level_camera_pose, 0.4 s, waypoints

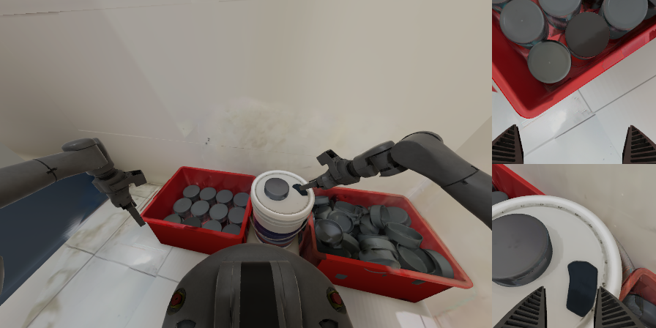R 282 524 500, -29 82 49, 86 0 51, 57. L -488 591 392, 0 100 0, 69 0 -72, 118. Base. Camera 983, -1 62 79, 100 1 0
R571631375471582549586500551057 L378648348500600500569500428118 B500500500

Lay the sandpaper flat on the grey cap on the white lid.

R568640379470582549586500552040 L378648348500600500569500428120
